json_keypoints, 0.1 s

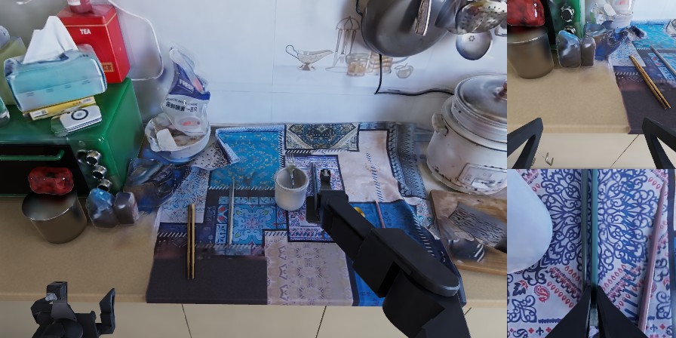R 668 -206 15, 45 -2 -89, -3 -100 0, 6. L 369 322 126, 94 -1 -35, 0 -100 2, 99. Camera -2 -21 872, 70 1 -71, 1 -100 1
{"right": {"points": [614.3, -204.3, 122.2, 668.3, -193.2, 14.8, 667.6, -219.1, 14.9]}, "left": {"points": [256.5, 322.8, 168.2, 368.8, 262.4, 126.9, 368.6, 381.8, 124.5]}}

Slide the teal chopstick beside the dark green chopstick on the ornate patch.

{"right": {"points": [621.4, -206.2, 129.7, 677.9, -199.0, 23.6, 677.1, -218.9, 23.7]}, "left": {"points": [256.6, 322.7, 168.3, 368.9, 262.5, 126.9, 368.6, 381.7, 124.4]}}
